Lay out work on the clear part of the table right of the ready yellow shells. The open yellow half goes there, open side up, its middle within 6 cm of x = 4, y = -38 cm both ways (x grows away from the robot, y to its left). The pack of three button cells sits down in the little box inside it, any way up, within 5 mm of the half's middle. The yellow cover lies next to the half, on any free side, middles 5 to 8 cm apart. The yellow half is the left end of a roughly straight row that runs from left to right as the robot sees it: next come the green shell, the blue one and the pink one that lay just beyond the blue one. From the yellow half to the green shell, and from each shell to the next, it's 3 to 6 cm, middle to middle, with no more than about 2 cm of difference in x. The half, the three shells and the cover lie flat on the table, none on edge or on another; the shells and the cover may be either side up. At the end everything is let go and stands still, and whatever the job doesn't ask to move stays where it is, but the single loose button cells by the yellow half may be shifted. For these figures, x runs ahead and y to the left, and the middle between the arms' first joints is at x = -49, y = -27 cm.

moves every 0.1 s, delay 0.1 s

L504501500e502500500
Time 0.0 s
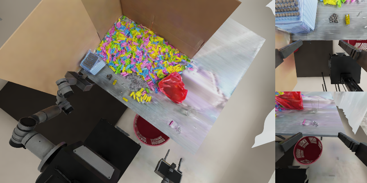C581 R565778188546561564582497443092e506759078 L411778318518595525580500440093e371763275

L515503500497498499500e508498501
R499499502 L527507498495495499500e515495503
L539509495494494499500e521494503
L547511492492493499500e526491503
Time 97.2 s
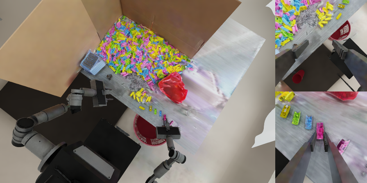C581 R552803248501578563600500498016e522773144 L455764289540591508518500402060e392753279

R500502500500500500514
R500501500499500500510
R500497500
R500493500
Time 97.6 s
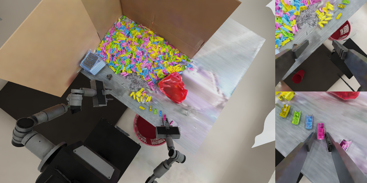C581 R552804248501578562600500499027e521773144 L455764289540591508518500402060e392753279

R500490500
R500488500
R497480503501500500540
R495473506501500500540
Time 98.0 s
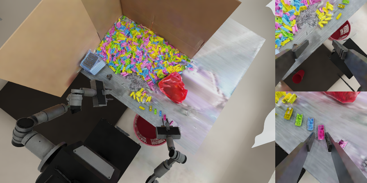C581 R551800248500579562600500499031e523773146 L455764289540591508518500402060e392753279

R494470507500500500533
R494470506500500500520
R497482504500500500507
R500496502
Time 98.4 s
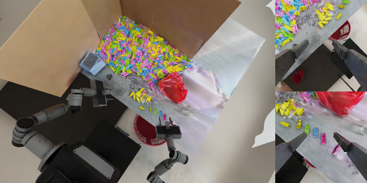C581 R550788250501578562600500499070e525770152 L455764289540591508518500402060e392753279

hold
hold
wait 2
R498500503500501501500e499499502
R493502511499503504500e498497510
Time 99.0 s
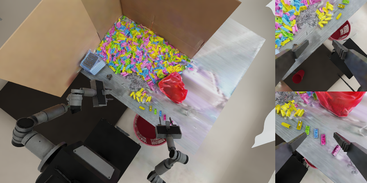C581 R549787250501578562600501498070e525770154 L455764289540591508518500402060e392753279

R487504522497505507500e497493520
R480505532496506509500e496488529
R474505538494508510500e494484535
R468504541492509509500e493479540
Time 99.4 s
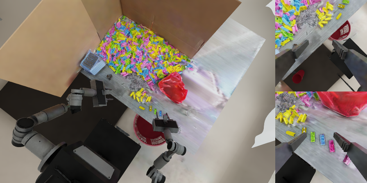C581 R542790261496582557599512489070e523766163 L455764289540591508518500402060e392753279

R464501541492509507500e491475541
R463500538491510505500e488472540
R463499534490511502500e487468539
R466497530491510498500e486467536
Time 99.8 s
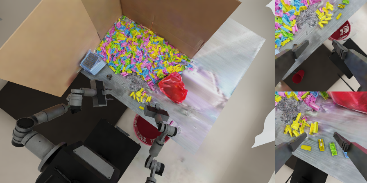C581 R527791277496589546594519471070e519755180 L455764289540591508518500402060e392753279

R473495524492510495500e485467531
R479494517494510493500e485469526
R484493513495509492500e485472521
R491495509496508493500e487476516
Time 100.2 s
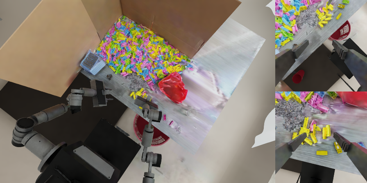C581 R516790286510593535588508454070e513742193 L455764289540591508518500402060e392753279

R495494506499506494500e491484510
R497496503500503496500e495491505
R500498502e498496502
hold
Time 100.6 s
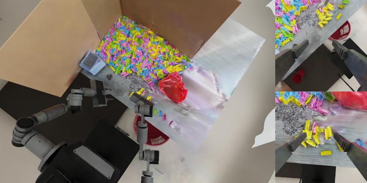C581 R514788289519593532585501447070e509736197 L455764289540591508518500402060e392753279

hold
hold
hold
R501503501500500500468
R502506502500500500468
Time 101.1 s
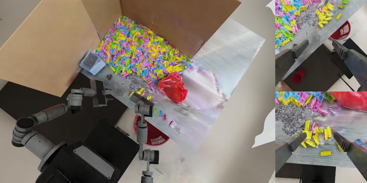C581 R514789289519593532585500447065e509735197 L455764289540591508518500402060e392753279

R502507502500500500479
R502506502500500500492
R502505501
R502504501
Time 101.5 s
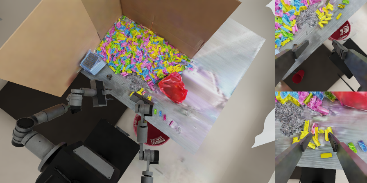C581 R514791290519593532585500448041e509735197 L455764289540591508518500402060e392753279

R502504502
R501503501
R501502501e494499500
R501503501e493498500
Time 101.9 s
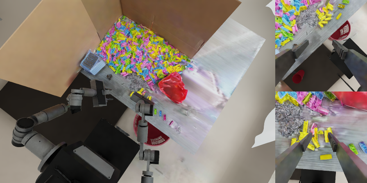C581 R515792290520593532585500448040e509735197 L455764289540591508518500402060e392753279

R500504501
R500503501
R501503501
R500503501
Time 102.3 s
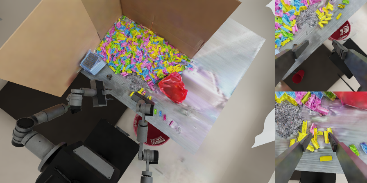C581 R516794291519593532585500447040e508735197 L455764289540591508518500402060e392753279

R500503501
R501503501
R501503501
hold
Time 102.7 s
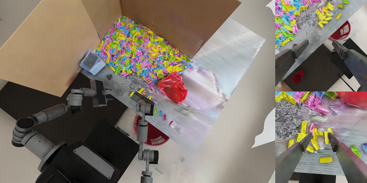C581 R516795291519593532585500447040e508735197 L455764289540591508518500402060e392753279

R500501500
R501502501
R501503501
Re495498501
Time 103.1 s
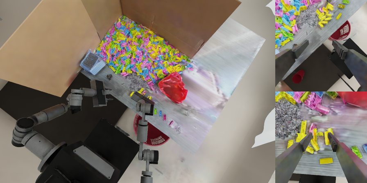C581 R516796291520593532585500448040e508735197 L455764289540591508518500402060e392753279

Re495498501
hold
hold
hold
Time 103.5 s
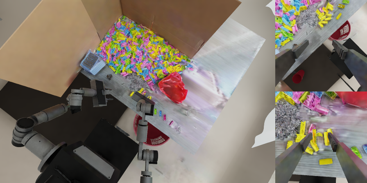C581 R516796291520593532585500447040e507735197 L455764289540591508518500402060e392753279

hold
hold
R499501500500500500490
R499501501500500500490
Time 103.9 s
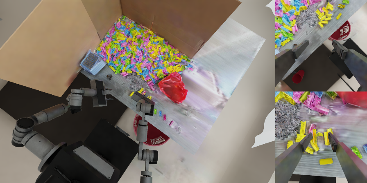C581 R516796292520593532585500447037e507735197 L455764289540591508518500402060e392753279

R499501501500500500474
R500501500500500500477
R500500500500500500487
R500500500500500500493
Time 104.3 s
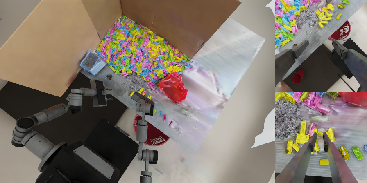C581 R516797292519593532585500447016e507735197 L455764289540591508518500402060e392753279

R500500500500500500493
R500500500500500500493
R500498500
R500496500
R500495500
R500495501
R500497501
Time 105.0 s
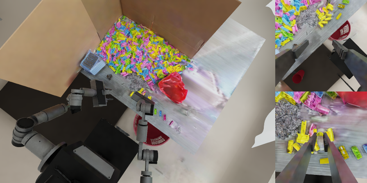C581 R516795292519593532585500447016e507734198 L455764289540591508518500402060e392753279

hold
hold
hold
R500499499506499496490
R500498498512499492490
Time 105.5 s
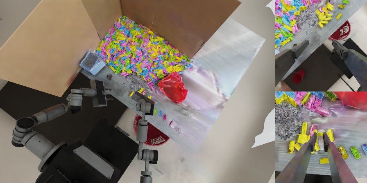C581 R516794292521592534585501447016e506736196 L455764289540591508518500402060e392753279

R498501496514499491490
R498502496514499491490
R499503495514499492490
R498504495513499492490
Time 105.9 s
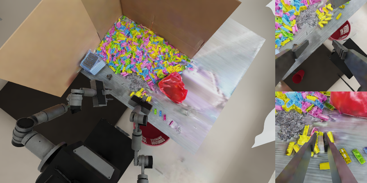C581 R515794291531579553586500449016e501752184 L455764289540591508518500402060e392753279

R499503496507500495490
R499504497506499496490
R500501499510499495490
R499503497509499495490
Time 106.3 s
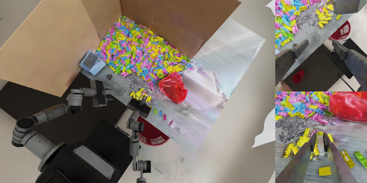C581 R515793291536569563587501450016e499760175 L455764289540591508518500402060e392753279

R500503498508499494490
R501503498509499494490
R500503498509499495490
R500503498506500497490
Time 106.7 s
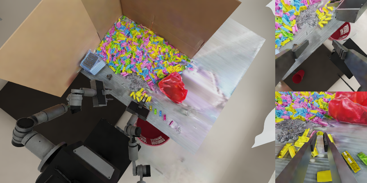C581 R515795290541555573587500451016e499766165 L455764289540591508518500402060e392753279

R500502499505500497490
R500502499507499496490
R500503498508499495490
R500503498507500495490
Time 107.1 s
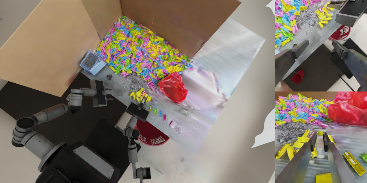C581 R515795289543544579588501452016e500769160 L455764289540591508518500402060e392753279

R500502499503500497490
hold
hold
hold
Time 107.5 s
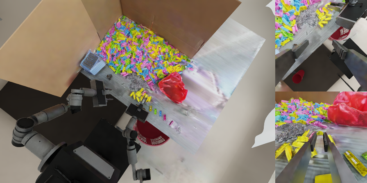C581 R515796289544539581588501452016e499770158 L455764289540591508518500402060e392753279

R500501500
R500502499
R501503499
R501503499
R500503499
R500502500
R501502501
